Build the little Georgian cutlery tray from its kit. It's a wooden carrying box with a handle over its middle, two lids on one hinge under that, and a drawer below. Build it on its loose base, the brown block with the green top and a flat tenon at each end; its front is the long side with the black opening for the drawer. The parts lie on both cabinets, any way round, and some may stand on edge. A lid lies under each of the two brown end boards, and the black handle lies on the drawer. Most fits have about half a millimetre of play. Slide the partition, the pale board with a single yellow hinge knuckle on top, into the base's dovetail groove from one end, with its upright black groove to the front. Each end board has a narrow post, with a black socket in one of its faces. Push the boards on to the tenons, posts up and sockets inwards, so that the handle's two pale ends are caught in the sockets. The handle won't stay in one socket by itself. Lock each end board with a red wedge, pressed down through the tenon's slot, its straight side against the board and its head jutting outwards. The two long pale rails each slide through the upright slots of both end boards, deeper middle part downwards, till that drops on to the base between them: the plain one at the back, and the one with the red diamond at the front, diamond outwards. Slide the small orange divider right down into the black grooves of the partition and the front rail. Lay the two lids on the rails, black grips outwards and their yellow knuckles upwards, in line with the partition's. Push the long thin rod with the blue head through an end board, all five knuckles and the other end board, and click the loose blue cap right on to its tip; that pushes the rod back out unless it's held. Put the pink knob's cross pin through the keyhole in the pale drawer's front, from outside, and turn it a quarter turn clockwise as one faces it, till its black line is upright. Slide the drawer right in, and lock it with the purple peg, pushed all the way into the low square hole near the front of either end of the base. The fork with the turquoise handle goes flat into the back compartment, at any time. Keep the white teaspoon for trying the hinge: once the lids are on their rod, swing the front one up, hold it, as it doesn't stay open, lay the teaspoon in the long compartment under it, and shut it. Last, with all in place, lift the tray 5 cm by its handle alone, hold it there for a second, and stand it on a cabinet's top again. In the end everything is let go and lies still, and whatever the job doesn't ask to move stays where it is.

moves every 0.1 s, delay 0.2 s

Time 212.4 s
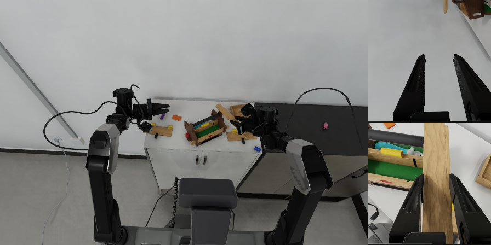C556 R557693392442547567577504564030 L486674392597513522485598508032

R463484492502488501490
R474488495501491501490
R474489495501492501490 L512502503
R470488494502490500490 L525503507
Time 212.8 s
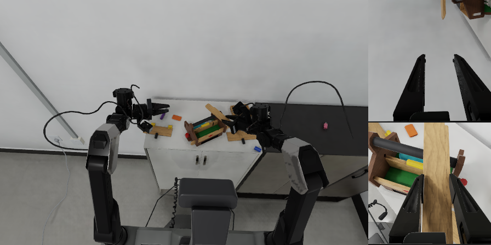C556 R546689390434546560568503573030 L486674392597513522485598508032

R464486492502488501490 L533505507
R474490495501492501490 L527503504
R479493496501494500490 L513501501
R481493496501494500490 L504499500
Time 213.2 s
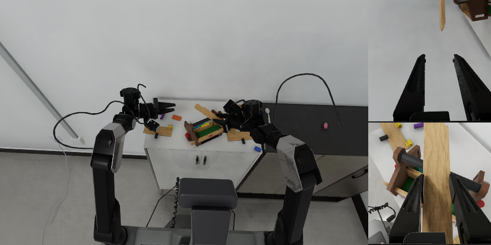C556 R535685388427544551558502581030 L493675394597513523485599508032

R481492496501494501490
R485493497501495501490
R489495497501496500490
R491495498501497500490
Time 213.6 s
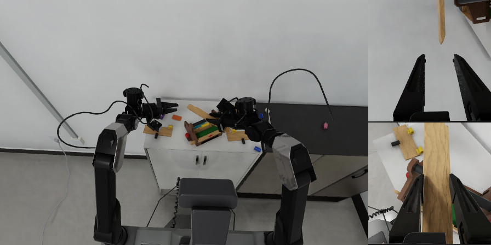C556 R528682387423544546552502585030 L495675395597513522485599508032

R492495498501497501490
R492496498501497501490
R493496498500497500490
R493496498
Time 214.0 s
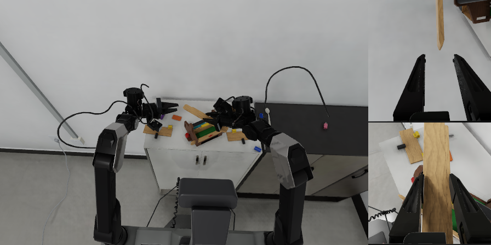C556 R524681386421543543549501587030 L495675395597513522485599508032

R495496499501498500490
R498498499
hold
R500498500
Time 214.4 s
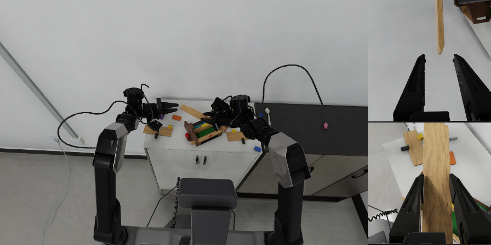C556 R522680386420543541546501589030 L495675395597513522485599508032

R500498500
R501498500
R501498500
L502503500
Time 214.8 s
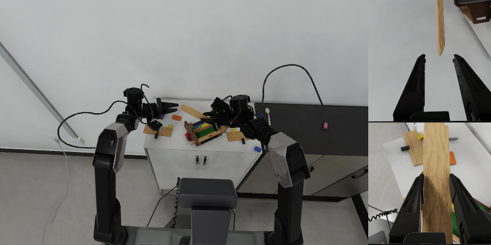C556 R522680386420543541546501589030 L495675395597513522485599508032

L504506500
L508506501
L511505503
L511503503
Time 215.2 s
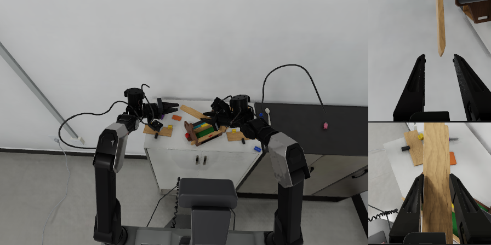C556 R522680386419543541546501589030 L496675395597513523485598509032

L507500502
L505500501
L506501502
L508502502
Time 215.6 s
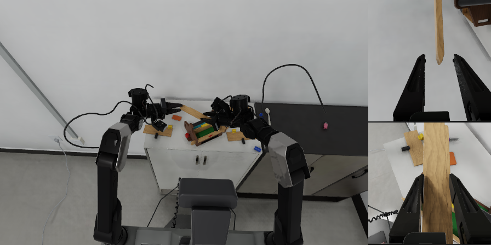C556 R522680386419543541546501589030 L500676395597513522485598508032

L508502502
L506501502
L503501501500500499467
L501501501500500499467
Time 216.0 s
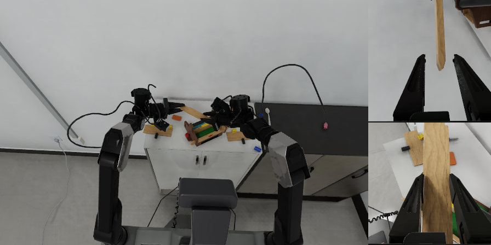C556 R522680385419543541545501589030 L502677396597513522485598508032

L500502500499500500481
L500501500500500500494
L500501499500500500494
L500501499500500500494
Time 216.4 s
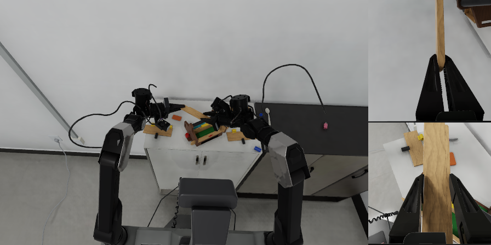C556 R522680386419543541546501589030 L503676396597512523485599509006

hold
hold
hold
hold
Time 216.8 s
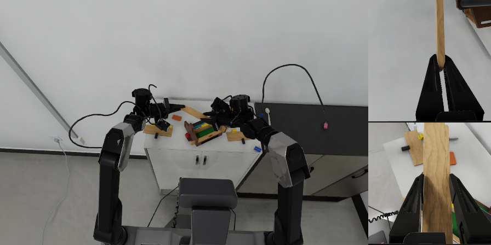C556 R522680385419543541545501589030 L503677396597512523485599508006

R500500500500500500514
R500500500500500500512
R500500500500500500510
hold
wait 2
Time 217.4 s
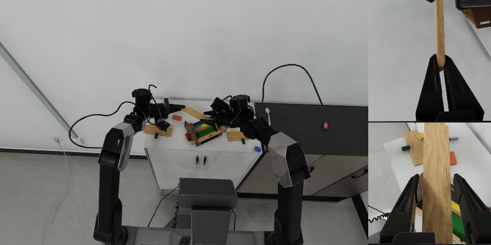C556 R521680385419543540545501589041 L503677396597512523485599508006

R504498498
R507497497
R508495496
R509496497
R509496497
R509496498
R509496498
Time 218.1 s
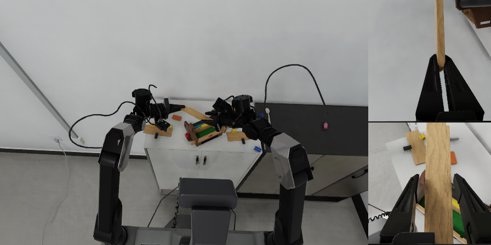C556 R523679384419543540545501589041 L503677396597512523485599508006

R507498499
R504499499
R502500500
hold
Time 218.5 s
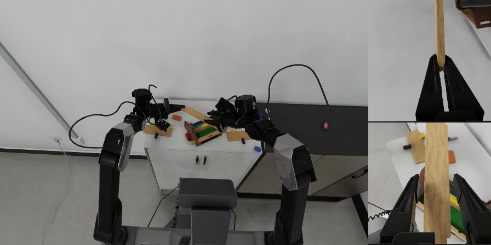C556 R525678383419542541545500589041 L503677396597512523485599508006

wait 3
L492503492493496499494
L483506483485492498494
L478507477482490498494
L477506477483490499494
R504492497502499499500 L477508477483490499494
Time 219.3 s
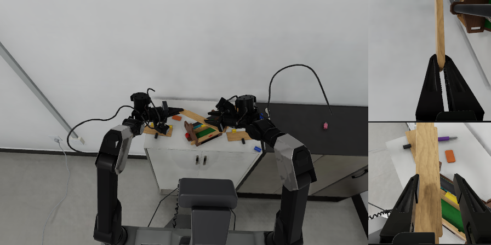C556 R526678383419543541545500589041 L500679392595514527487599494006

R508484495504498499500 L477508478482490498494
R505490497510496497500 L477508477482490498494
R500499500516494495500 L477508477482489498494
R496510502517494493500 L478508477482489498494
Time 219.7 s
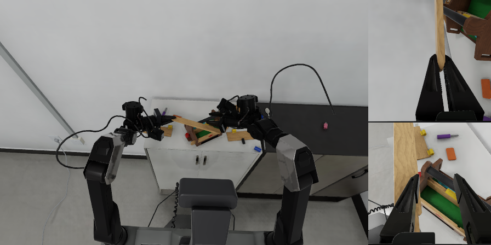C556 R527676382419543540543496590041 L492682384591521535491594469006

R494518502515494492500 L478509477482490498494
R493518502516493492500 L478509477481490498494
R492518502516493492500 L478509478481490498494
R492517501515493493500 L478509478482490499494
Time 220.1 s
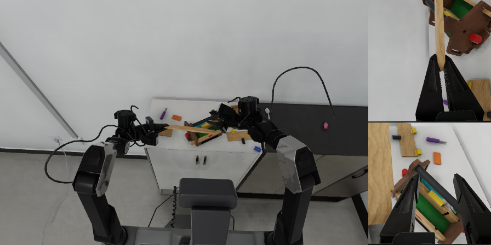C556 R528678383420541544533470589041 L484685375587528541499584445006

R492517501515493493500 L478510479482490499494
R492517501516493492500 L478510480482490498494
R492518501516493492500 L478510482482489498494
R492518501516493493500 L478512483482489498494
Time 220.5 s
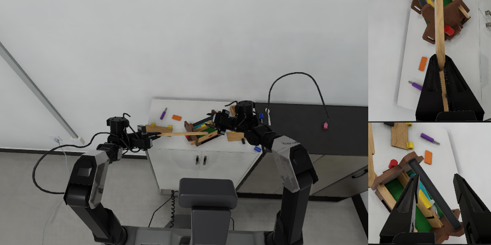C556 R526684384420540545520446582041 L477689367582538543508567426006

R492518502515493493500 L478512484482490498494
R492518501515493492500 L478515487481490498494
R492518501516493492500 L478515491481489498494
R492518501516493492500 L479517496482489498494
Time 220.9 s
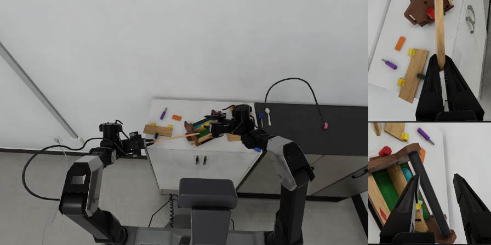C556 R524689385420538547505427568041 L469694361577547543520547414006

R492518501515493492500 L479519500482489498494
R491517502514493493500 L480526509483490498494
R490517502513494494500 L482529517484491498494
R491515502509495495500 L486525516488493499494
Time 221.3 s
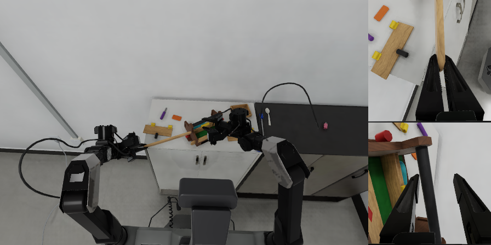C556 R523694386420536548490413548041 L462701360572556541533525409007

R486514504504497497500 L487524518489494499494
R482510506 L488522520490494499494
R481508507502499500500 L488522520491494499494
R483507506 L491519515492496499494
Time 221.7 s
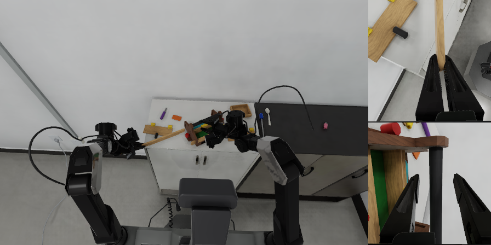C556 R520700388420536548482410539041 L457710366569562538541509409007

R488506504 L493513511494497499494
R492503501 L500505509498498499494
R494501500 L506501507
R495499500 L508499506
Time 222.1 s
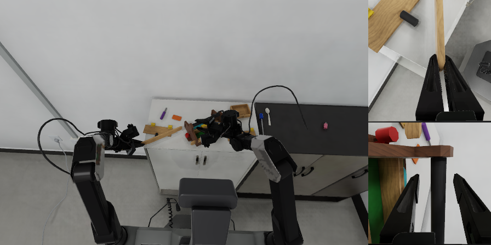C556 R516702390420536547482409537041 L455717372568564535546500411007

R496499499 L508500503
R496500499501499500460 L503499502
R496500499501499500460
R497500499500499500473
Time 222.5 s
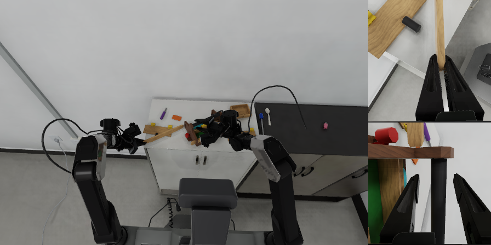C556 R516702390420536547482409537034 L457717373568564536546500411007

R498501499500500500484
R498501499500500500484
R499501499500499500484
hold
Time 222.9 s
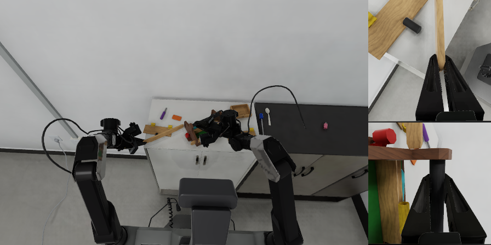C556 R515702390419535548482409536016 L457717374568564536546501411007

hold
R500504499
R500507499
R500508500
R501511500
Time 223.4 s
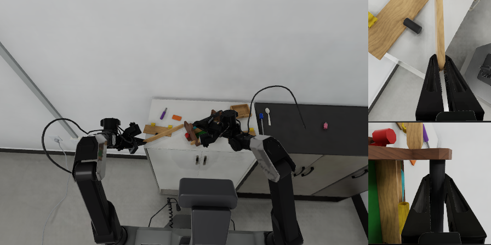C556 R515702391419534548482408536016 L457716374568564536546501411007

R502510500
R502510499
R502510499498501498490
R502510499497501498490
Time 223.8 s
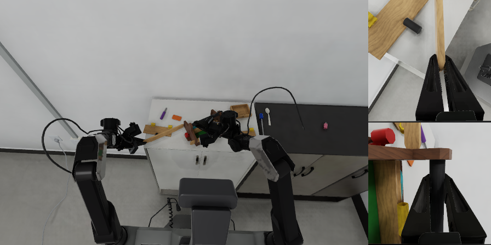C556 R514702391418532548483407533016 L457716374568564536546500411007

R502510499497500498490
R502510499497500498490
R502509499497501498490
R502509499
R502509499
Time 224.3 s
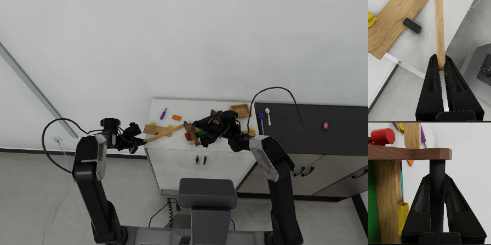C556 R514702391418532548483407533016 L457716374568564536546500411007

R502509499 L500502501
R502509499 L499503502499501500494
R502509499 L499502502
R502509499
R502509499
R502509499
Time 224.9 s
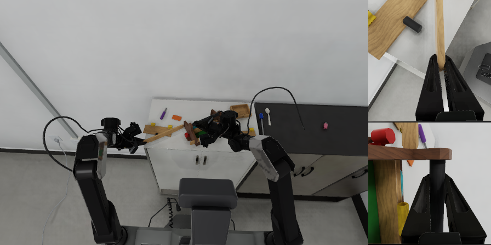C556 R514702391419532548483407533016 L457717374568565535546499411007

R502509499
R502509499
R502509499
R502509499
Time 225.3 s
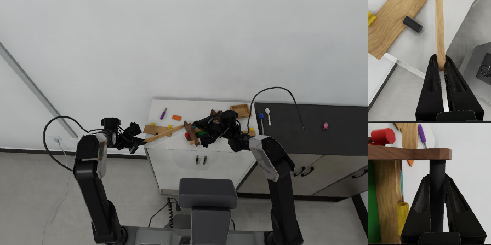C556 R514702391419532548483407533016 L457717374568565535546499411007

R502509499 L502500501
R502509499 L505501502500501499494
R502509499 L506500503501500499507
R502509499 L508499504
R502509499 L508500504
R502509499 L506501503
R502509499 L506500504
R502509499 L507499504
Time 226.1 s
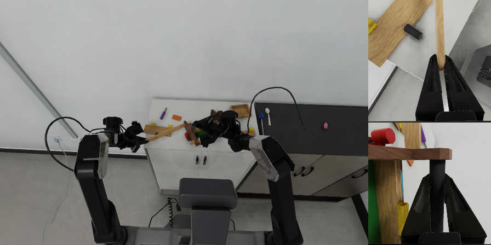C556 R514702391419532548483407533016 L459717376569563535546500411007

R502509499 L508499505
R502509499 L507499505
R502509499 L507499505
R502509499 L507499505
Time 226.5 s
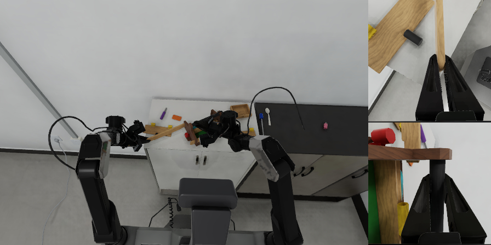C556 R514702391419532548483407533016 L461717377569564535546499411007

R502509499 L508499505
R502509499 L507500504
R502509499 L507500504
R502509499 L507500504
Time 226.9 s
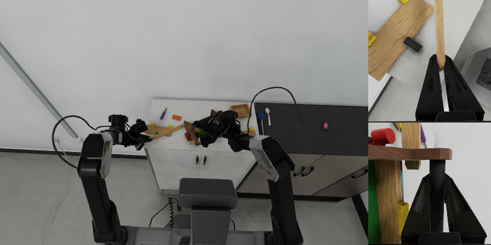C556 R514702391419532548483407533016 L464716378569563535546499411007

R502509499 L508500505
R502509499 L507500505
R502509499 L507500505
R502508499 L508500504
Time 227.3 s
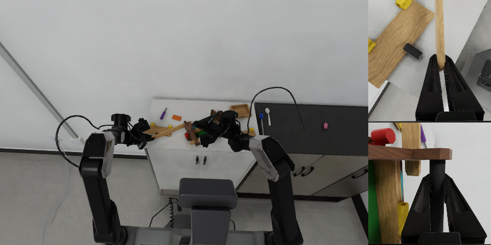C556 R514702391419532548483407533016 L466716379569563535546499411007

R502509499 L508500505
R502509499 L508500505
R502509499 L508500505
R502509499 L508501505
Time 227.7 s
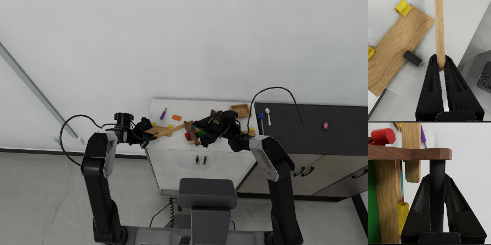C556 R514702391419532548483407533016 L469716381569564535546499411007

R502509499 L508500505
R502509499 L508500504
R502509499 L508500505
R502509499 L508500505
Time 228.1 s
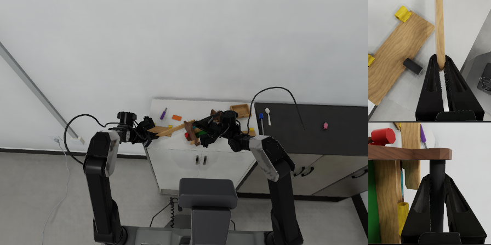C556 R514702391419532548483407533016 L472716382569564535546499411007

R502509499 L508500505
R502509499 L508500505
R502508499 L508500504
R502509499 L508500504
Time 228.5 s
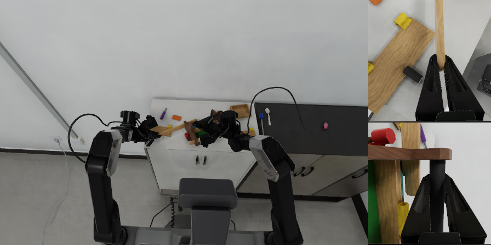C556 R514702391419532548483407533016 L474716383569564535546499411007

R502509499 L508500505
R502509499 L508500505
R502508499 L506500504
R502509499 L506500503
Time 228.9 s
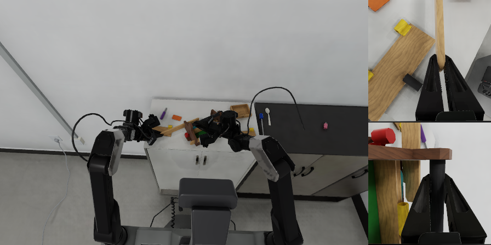C556 R514702391419532548483407534016 L477716385569564535546499411007

R502509499 L507500504
R502509499 L508500504
R502509499 L508500505500500501500
R502509499 L508500505
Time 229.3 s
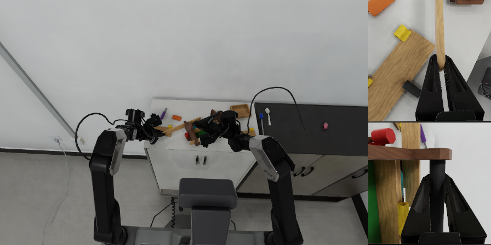C556 R514702391419532548483407534016 L479716386569564535546499411007

R502509499 L509500504
R502509499 L508500504
R502509499 L508500504
R502509499 L508501504
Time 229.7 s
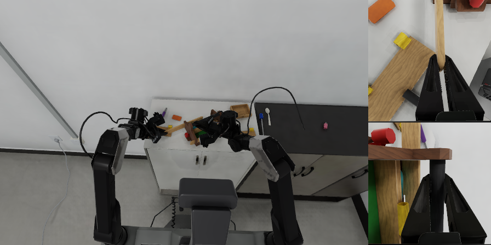C556 R514702391419532548483407534016 L482716387568564535545500411007

R502508499 L506501503
R502508499 L506501503
R502509499 L506500503
R502509499 L508500504
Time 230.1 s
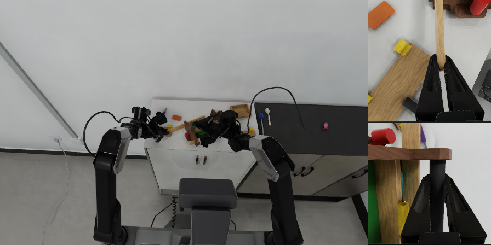C556 R514702391419532548483407534016 L484716388569564535545500411007

R502509499 L508500504
R502508499 L508500504
R502509499 L508500504
R502508499 L508500504
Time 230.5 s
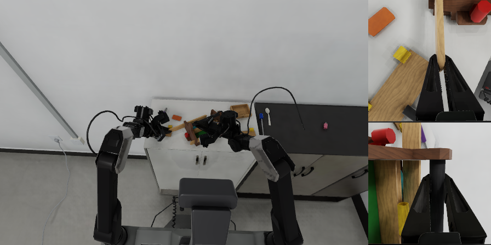C556 R514702391419532548483407534016 L487716390569564535545500411007

R502508499 L508501504
R502509499 L508501504
R502509499 L506500503
R502508499 L506500503
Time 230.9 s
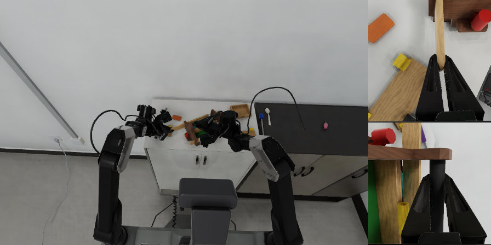C556 R514702391419532548483407534016 L489716391569564535545500411007

R502508499 L506500503
R502509499 L508501504
R502509499 L508500504
R502509499 L508500504
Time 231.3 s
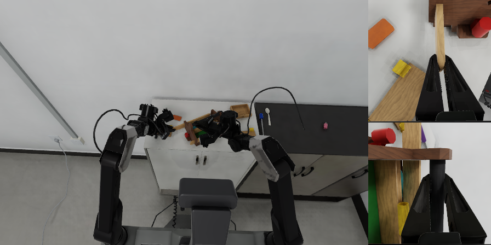C556 R514702391419532548483407534016 L491716392569564535545500411007

R502508499 L508500504
R502508499 L508500504
R502509499 L508500504
R502508499 L508500504
